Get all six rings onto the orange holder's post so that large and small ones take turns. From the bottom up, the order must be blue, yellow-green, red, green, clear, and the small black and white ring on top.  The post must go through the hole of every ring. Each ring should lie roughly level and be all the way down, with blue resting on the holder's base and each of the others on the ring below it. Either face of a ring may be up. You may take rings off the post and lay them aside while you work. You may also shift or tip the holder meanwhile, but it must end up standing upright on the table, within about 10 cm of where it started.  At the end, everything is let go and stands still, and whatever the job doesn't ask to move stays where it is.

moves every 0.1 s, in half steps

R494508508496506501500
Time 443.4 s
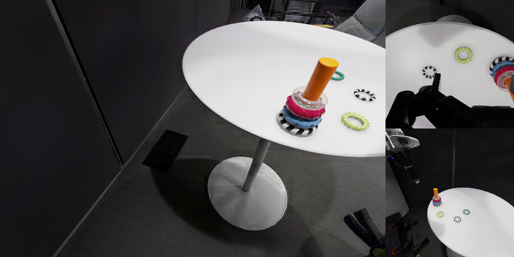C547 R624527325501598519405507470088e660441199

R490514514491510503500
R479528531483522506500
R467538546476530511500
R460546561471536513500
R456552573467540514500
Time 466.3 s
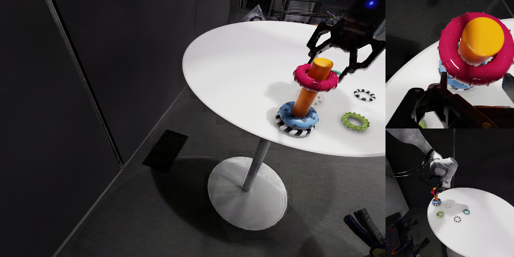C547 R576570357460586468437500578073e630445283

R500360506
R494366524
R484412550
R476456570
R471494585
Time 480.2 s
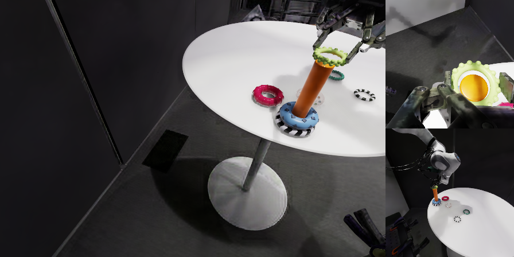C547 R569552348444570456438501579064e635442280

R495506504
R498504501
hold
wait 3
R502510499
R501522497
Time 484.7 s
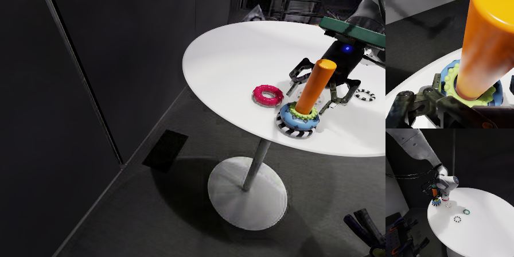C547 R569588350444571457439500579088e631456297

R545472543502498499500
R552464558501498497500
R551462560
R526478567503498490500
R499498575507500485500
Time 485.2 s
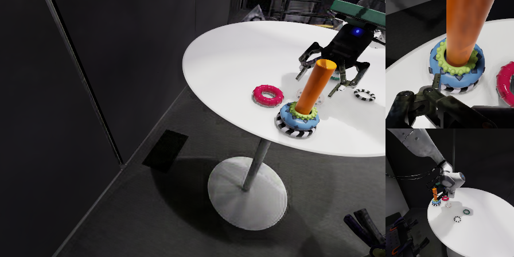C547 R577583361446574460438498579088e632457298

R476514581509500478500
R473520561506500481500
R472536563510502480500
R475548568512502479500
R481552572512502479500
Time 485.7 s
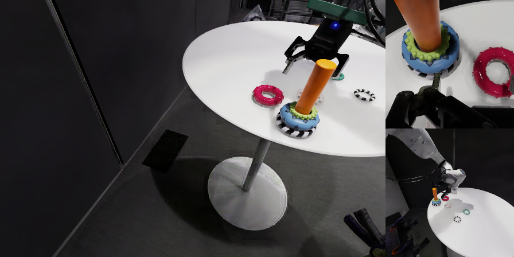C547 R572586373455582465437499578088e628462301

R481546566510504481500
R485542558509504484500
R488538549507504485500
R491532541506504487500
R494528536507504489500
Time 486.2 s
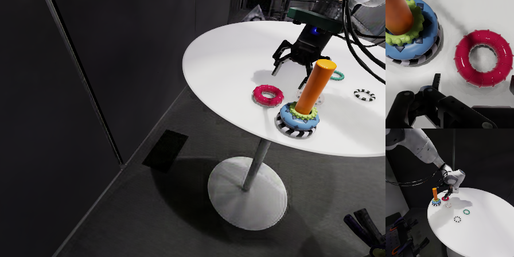C547 R569593381462588470437499578088e623469304

R496524531505504490500
R497522527504504492500
R498520524504504492500
R498518524504504492500
R498518524504504492500
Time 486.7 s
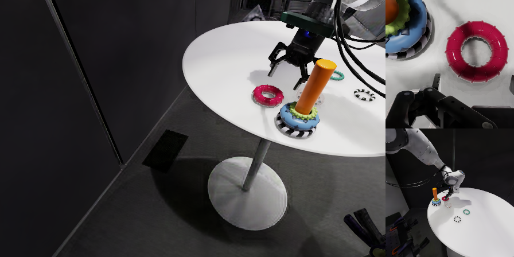C547 R568596384465589472437499578088e621472306

R498514518502504493500
R498510513502504493500
R501508510501504496500
R503506509501504496500
R503506508
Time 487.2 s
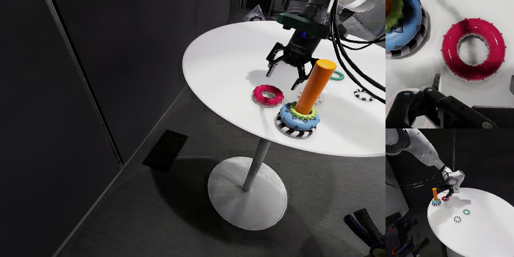C547 R567597385466590473437499577088e620473306

R505506507
R502504506
R501504504
hold
hold
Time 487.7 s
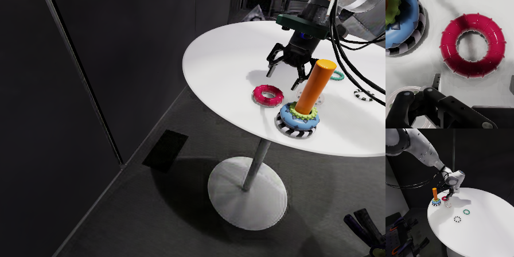C547 R568598386467591474438501579088e620474306

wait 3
R494514496
R491526493
R491526493
R488528491
R488524491
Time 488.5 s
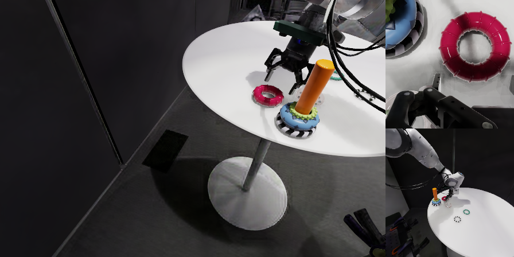C547 R567602385467591474438501579088e619476307

R487520492
R487518492
R487514494
R487510492
R484506491
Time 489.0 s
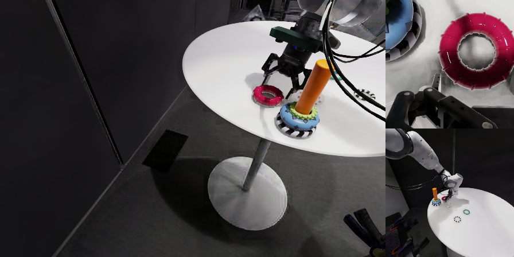C547 R565605384468591474438501578088e618477308

R484502491
R488500491
R494498494
R496498495
R498498494
R498498494
R498498494
R498498494
R498498494
R498498494
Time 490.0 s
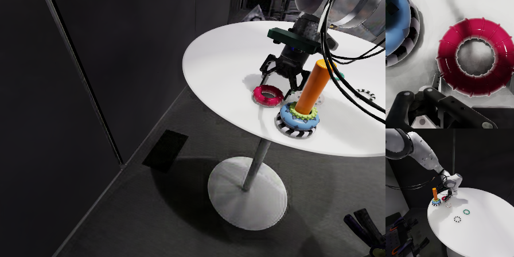C547 R564605383468591474438501578088e618478307

R499498496
R499496498
R499496498
R499496498
R499496498
R501496497
R502496499
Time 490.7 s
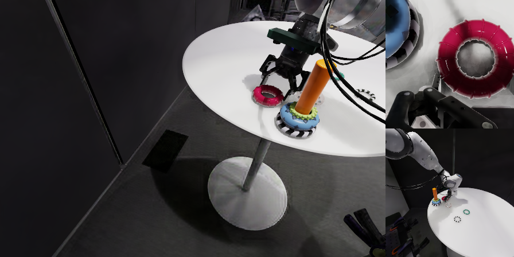C547 R563605383467591474439501579088e618477307

hold
hold
hold
hold
hold
R500502500500500500460
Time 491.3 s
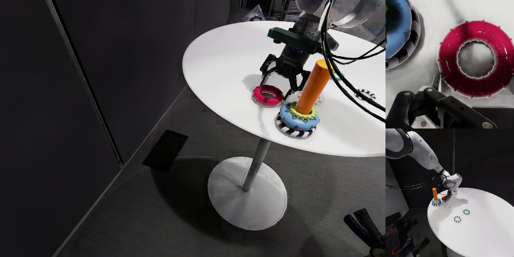C547 R563605383467591474438501579088e618477307

R500500500500500500460
R500500500500500500460
R500502500500500500460
R500502500500500500460
R500502500
R500502500
R500502500
hold
R500478500
R501456502
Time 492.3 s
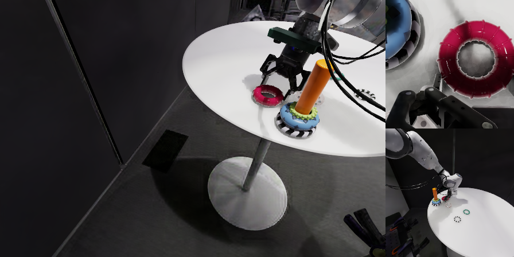C547 R563604383467591474438500579086e618476307

R503412497
R507374489
R512344474
R518330466
R521328458496502495490
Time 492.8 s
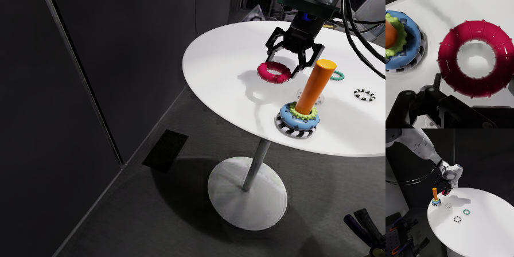C547 R562582383464590475438497578086e621464300

R526334453495502493490
R531342444495500491490
R534346439495500491490
R545370418497500491490
R553392398497502491490
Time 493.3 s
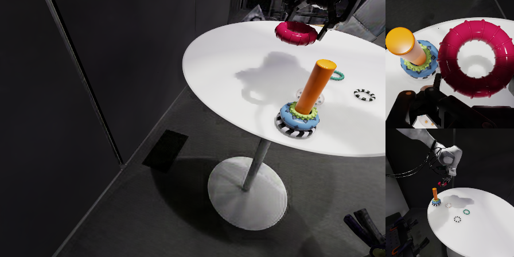C547 R565553375463590475438496578086e627449287

R558442388497502491490
R555482393497502491490
R550508408497502491490
R543518430499502492490
R533516450502500493490
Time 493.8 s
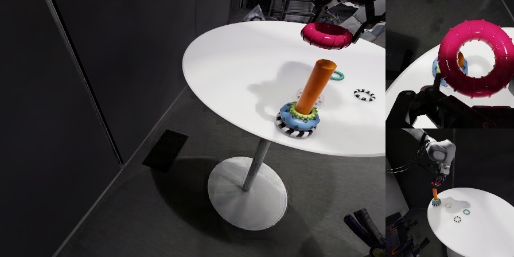C547 R572549358464589473439500579086e632439274

R525516468504500492490
R519514481504500494490
R513514489504498494490
R511514494
R509514497
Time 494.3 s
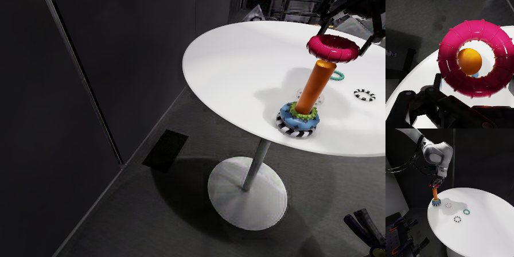C547 R575553354466590473439500579086e633438271

R508512499
R506512500
R504506501
R503502503
R500496506
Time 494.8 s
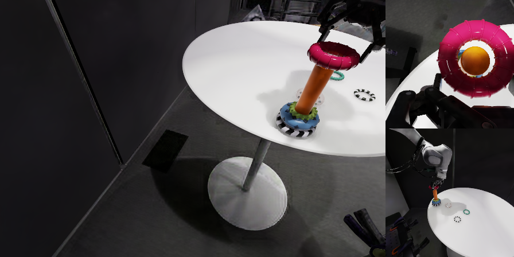C547 R576556352466590473438501579086e633438271

R501494508
R499494509
R501494508
R500494506
R500494506
R502496506
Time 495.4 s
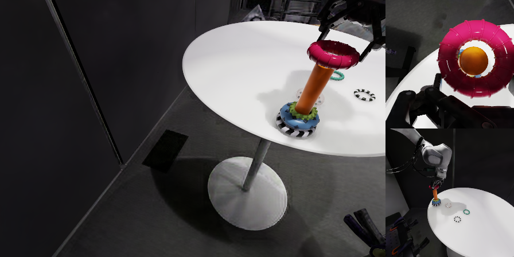C547 R575555353466590474438500579086e633438271

R502498506
R501500504
hold
hold
hold
R497512499
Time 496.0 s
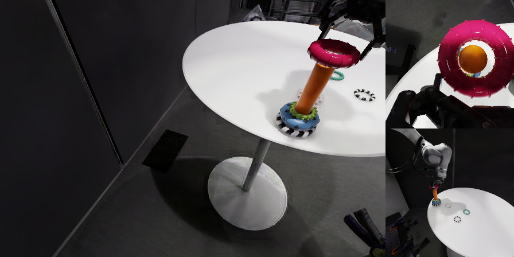C547 R576555353467591474438499578086e633437271

R497524497
R497536497
R497548499
R497568499
R497584499
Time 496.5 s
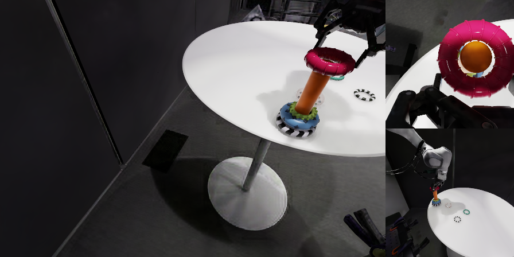C547 R576561353469591474438501579086e632439273

R495598498
R492602496
R490584497498500507490
R491574499498500507490
R491560499500500506490
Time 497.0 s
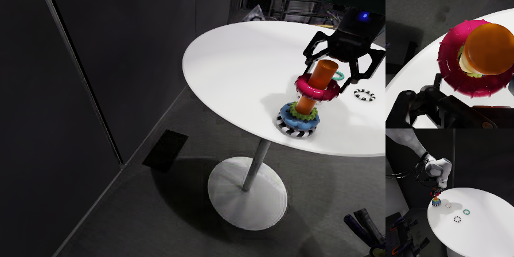C547 R576576353470592473438503579086e628444280

R492552501501500508490
R490546501501500508490
R492540501501500508490
R492528501500500506490
R492524501500500506490
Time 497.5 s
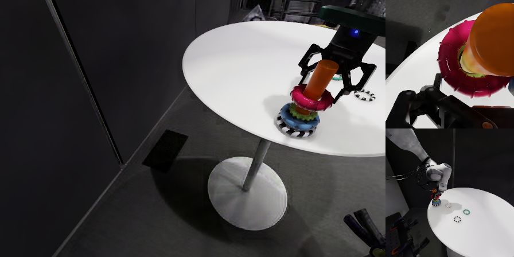C547 R576583352470591473438502579086e627446284

R492522503500500506490
R492524503501500508490
R491528503501500508490
R492530503500500506490
R492524503500500506490
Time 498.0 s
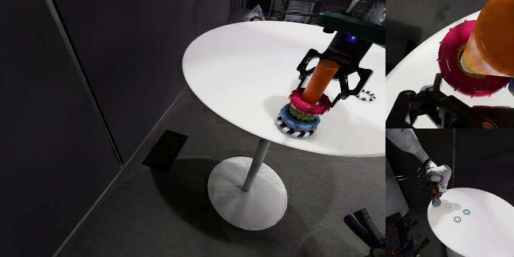C547 R576586352470591473438502579086e626447285

R492518503500500506514
R491510503501500508500
R491508503501500508500
R491506503501500508500
R494508502
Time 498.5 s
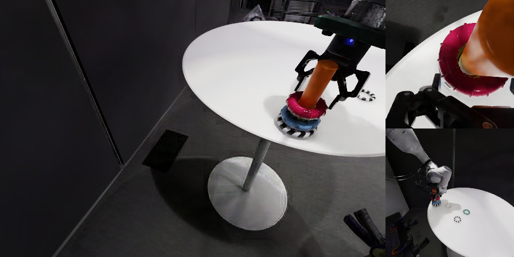C547 R575587353468591474438501578089e626448286

R499506503
R499504503
hold
hold
hold
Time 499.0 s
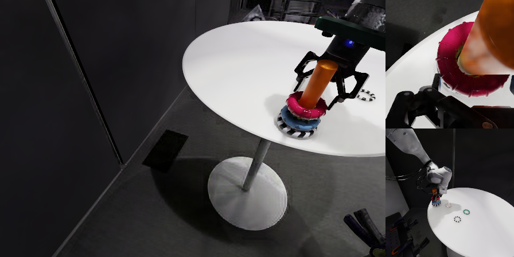C547 R575588353466590474438500578089e626449287

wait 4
R513488508
R526476518
R547472536498506501500
R564470549497510503500
R568474548495510504500
R569484552494514508500
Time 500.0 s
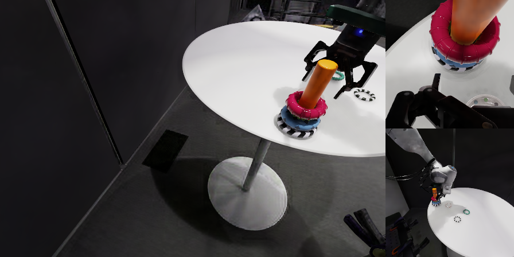C547 R584585362463590477443498582089e629449288

R566498553493518511500
R563508558492522513500
R544512540491514510500
R543514544491516510500
R543514549491518512500
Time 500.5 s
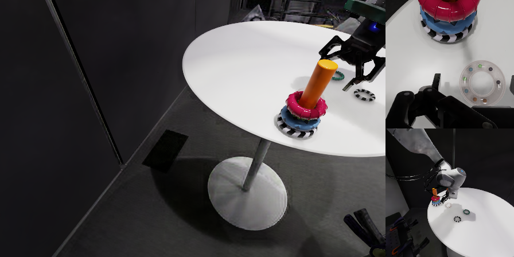C547 R594586371456587480454496589089e634451293

R549514559492520513500
R539510544493514511500
R545512548493516511500
R546512552491518512500
R553512560492520513500
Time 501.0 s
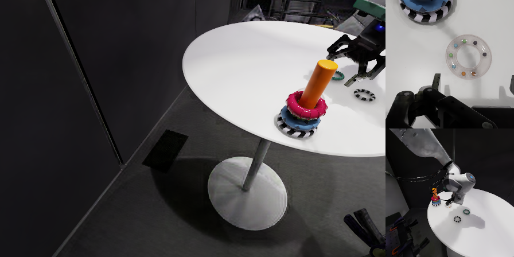C547 R604588382447583486468496595089e639457299

R539510545493514511500
R543512549493516511500
R544512552492518513500
R551514560492520513500
R541510545493514511500
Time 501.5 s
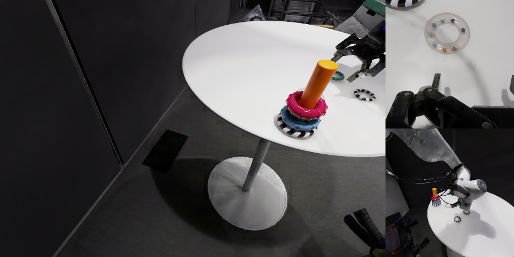C547 R613591392439579492480495598089e644463305

R545512548491516512500
R545512554491520512500
R552514564490522514500
R538510548491518510500
R535518545491516510500
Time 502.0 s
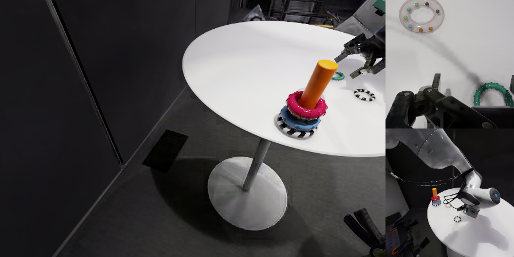C547 R623593402434575499493495600089e650471310

R527522541491516510500
R523522541491516510500
R522522537491514510500
R516516528490510508500
R504516518491506505500
